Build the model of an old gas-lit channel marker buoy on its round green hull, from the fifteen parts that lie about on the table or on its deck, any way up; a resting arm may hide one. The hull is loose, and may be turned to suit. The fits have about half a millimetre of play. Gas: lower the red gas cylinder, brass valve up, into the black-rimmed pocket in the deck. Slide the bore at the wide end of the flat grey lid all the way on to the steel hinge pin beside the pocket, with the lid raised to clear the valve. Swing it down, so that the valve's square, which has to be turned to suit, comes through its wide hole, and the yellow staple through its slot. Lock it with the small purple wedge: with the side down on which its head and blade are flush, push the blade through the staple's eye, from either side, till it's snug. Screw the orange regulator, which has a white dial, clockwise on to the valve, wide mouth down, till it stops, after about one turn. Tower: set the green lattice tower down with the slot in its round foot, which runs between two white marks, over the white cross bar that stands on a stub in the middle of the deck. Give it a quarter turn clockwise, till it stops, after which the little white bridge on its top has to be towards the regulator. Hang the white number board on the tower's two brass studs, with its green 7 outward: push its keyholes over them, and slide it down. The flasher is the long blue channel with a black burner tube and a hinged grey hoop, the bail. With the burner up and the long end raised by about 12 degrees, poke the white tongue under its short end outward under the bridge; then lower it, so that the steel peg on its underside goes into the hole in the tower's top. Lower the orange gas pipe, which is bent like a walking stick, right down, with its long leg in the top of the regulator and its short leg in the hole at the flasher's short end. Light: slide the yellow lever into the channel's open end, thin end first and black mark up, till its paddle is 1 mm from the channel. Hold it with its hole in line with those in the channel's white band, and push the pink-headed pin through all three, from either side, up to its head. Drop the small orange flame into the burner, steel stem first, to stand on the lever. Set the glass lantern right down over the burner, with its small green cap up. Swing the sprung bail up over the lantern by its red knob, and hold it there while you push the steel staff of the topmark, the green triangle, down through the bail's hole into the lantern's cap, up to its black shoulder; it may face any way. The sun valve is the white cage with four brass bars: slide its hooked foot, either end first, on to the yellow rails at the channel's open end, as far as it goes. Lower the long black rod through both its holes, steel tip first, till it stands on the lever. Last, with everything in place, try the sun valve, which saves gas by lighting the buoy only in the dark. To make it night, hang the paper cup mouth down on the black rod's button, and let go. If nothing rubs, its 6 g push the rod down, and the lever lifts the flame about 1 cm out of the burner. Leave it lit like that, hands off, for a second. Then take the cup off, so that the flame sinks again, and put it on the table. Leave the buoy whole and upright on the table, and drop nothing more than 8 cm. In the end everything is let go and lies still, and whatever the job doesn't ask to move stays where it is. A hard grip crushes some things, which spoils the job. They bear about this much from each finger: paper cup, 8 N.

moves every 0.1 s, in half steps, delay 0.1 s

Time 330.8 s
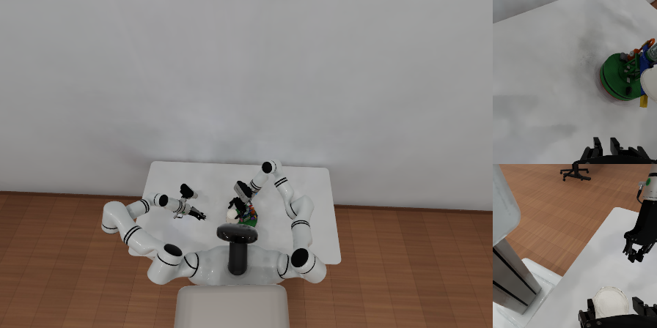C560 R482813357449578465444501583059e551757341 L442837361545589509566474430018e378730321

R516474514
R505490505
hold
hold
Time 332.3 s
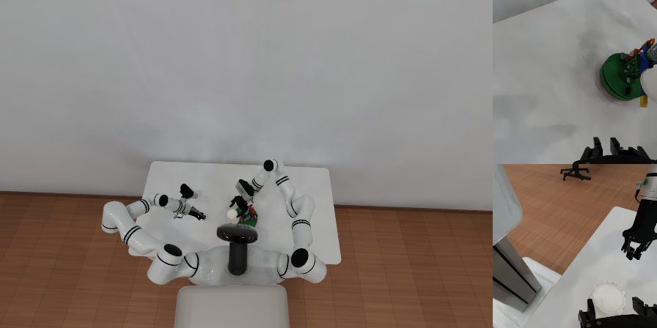C560 R483813357449579465444500583059e551756342 L442837361545589509566474430018e378730321

R487520492
R489518494
R491516493
R495510495
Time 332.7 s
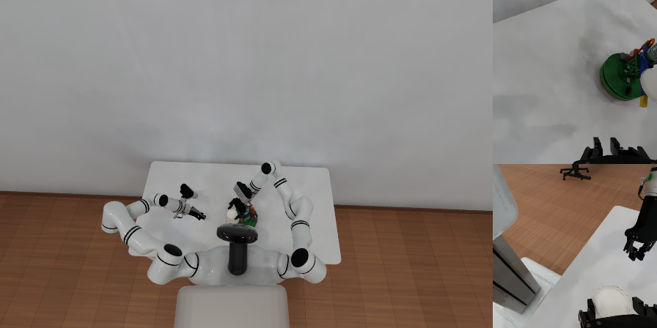C560 R481817356449579465444501583059e550759341 L442837361545589509566474430018e378730321

R495510497
R493512497
R493514495
R495512495
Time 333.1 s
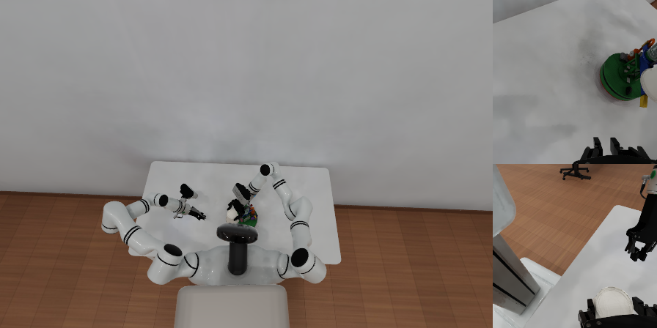C560 R480818355449579465444501583059e549760340 L442837361545589509566474430018e378730321

R498508498500500500493
R500504500500500500493
R500502500500500500495
hold
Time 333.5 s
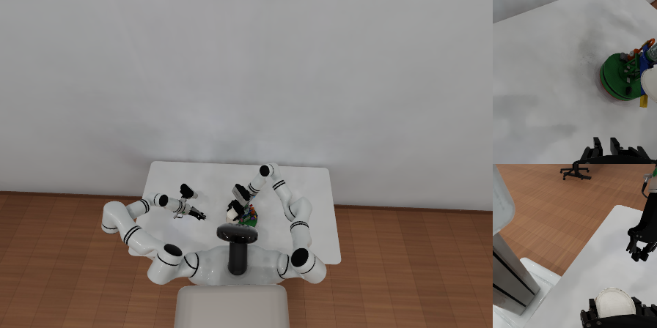C560 R479819355449578465444501583054e549760340 L442837361545589509566474430018e378730321

hold
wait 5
R500476500
R500450500
R498430502
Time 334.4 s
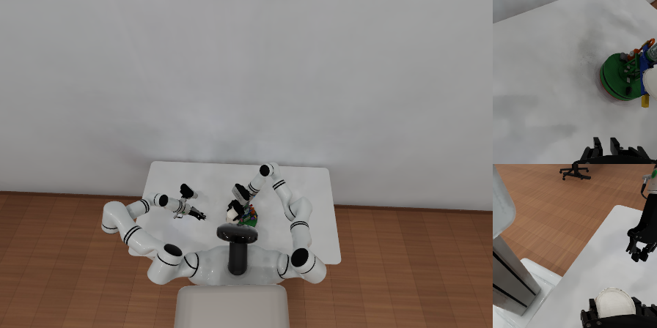C560 R479816355449578465444501583054e549759340 L442837361545589509566474430018e378730321

R500428502
R502422502
R502418502
R520420497
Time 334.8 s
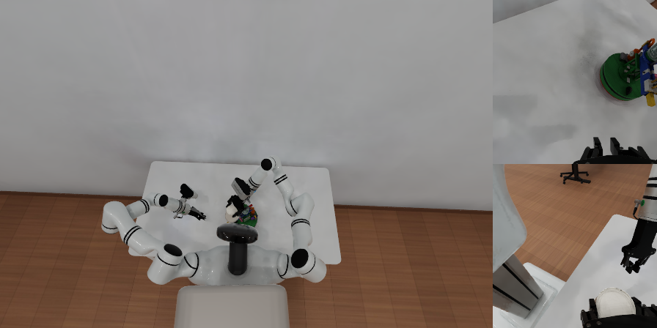C560 R479802355449578464444501583054e551753343 L442837361545589509566474430018e378730321

R537424490
R557466487
R567506486
R572524483e568516482
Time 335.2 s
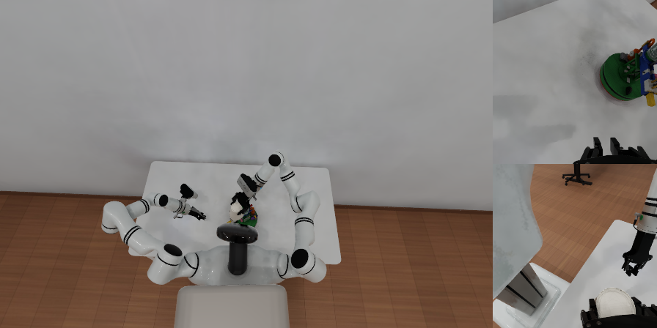C560 R487791352449578465443500582054e556749344 L442837361545589509566474430018e378730321

R547514489e551502488
R546514495
R557518487500500500500
R570524481
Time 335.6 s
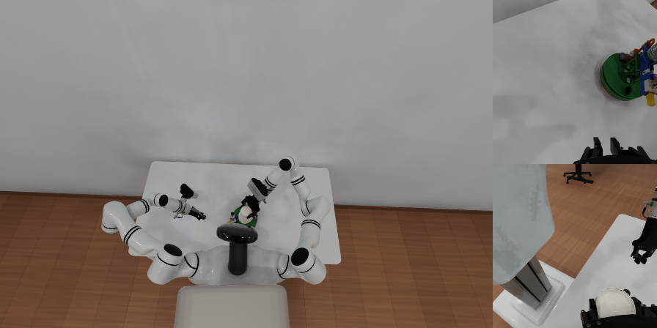C560 R498795350449578465443500582054e567752340 L442837361545589509566474430018e378730321

R545516487e546498481
R545518487e547494479
R557520491
R569528486498502498500
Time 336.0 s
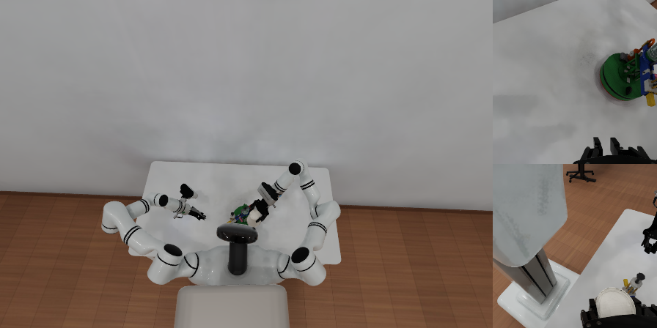C560 R509799347449578464443500582054e576754335 L442837361545589509566474430018e378730321

R547518487
R541524488e535496477
R551534486e542498469
R561540489
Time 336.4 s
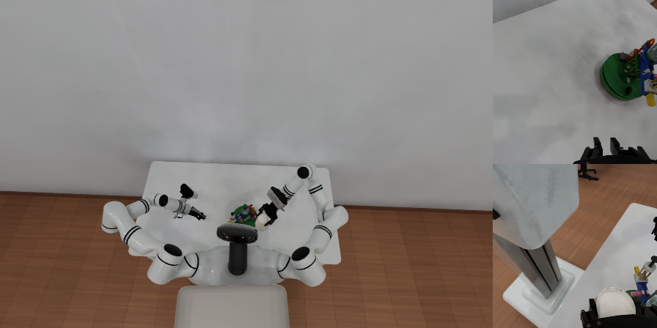C560 R519805344450578463442501582054e583755330 L442837361545589509566474430018e378730321

R539526490
R525538494
R523556494
R525566492
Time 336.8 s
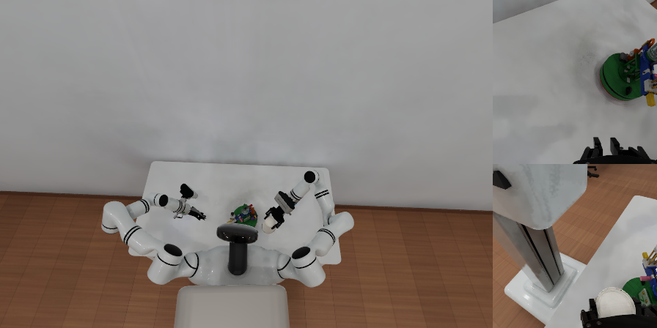C560 R527813342450579464443501582053e588757325 L442837361545589509566474430018e378730321

R515540494e506508489
R507544495e501508492
R506558501
R508570497
